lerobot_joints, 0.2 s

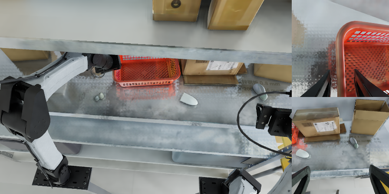R joints -43 40 66 -67 -33 -26, 189 -362 230, 83 -2 -56, -3 -100 1, 98. L joints -19 103 81 -35 1 -32, 436 161 65, 52 -20 -83, 14 -94 31, 40. Camera -93 -14 739, 50 4 -87, 8 -100 0
{"right_j1.pos": -42.5, "right_j2.pos": 40.4, "right_j3.pos": 66.1, "right_j4.pos": -67.5, "right_j5.pos": -32.8, "right_j6.pos": -26.4, "right_grip.pos": 100, "left_j1.pos": -18.5, "left_j2.pos": 102.5, "left_j3.pos": 81.2, "left_j4.pos": -35.2, "left_j5.pos": 1.5, "left_j6.pos": -31.9, "left_grip.pos": 40}

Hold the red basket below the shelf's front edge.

{"right_j1.pos": -42.5, "right_j2.pos": 40.4, "right_j3.pos": 66.1, "right_j4.pos": -67.5, "right_j5.pos": -32.8, "right_j6.pos": -26.4, "right_grip.pos": 100, "left_j1.pos": -18.8, "left_j2.pos": 103.9, "left_j3.pos": 81.7, "left_j4.pos": -35.8, "left_j5.pos": 0.7, "left_j6.pos": -31.2, "left_grip.pos": 40}
